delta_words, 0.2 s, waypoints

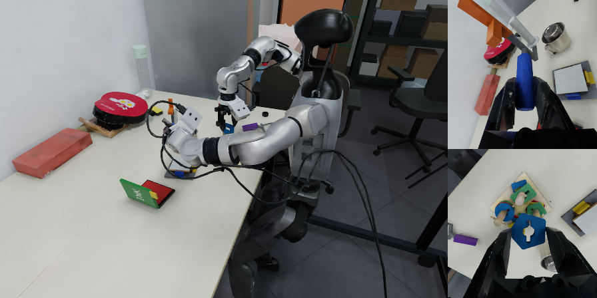R 17 483 834, 3 100 4, -82 5 -57, 42. L -158 435 718, -31 37 88, 71 71 -5, 20. Camera 627, 0 57 82, 100 0 0

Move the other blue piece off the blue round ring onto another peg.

R left 16 down 6 near 4 tipaway 4 cw 5 tipleft 3 close 15 L left 2 up 5 tipaway 1 tipleft 1 close 12
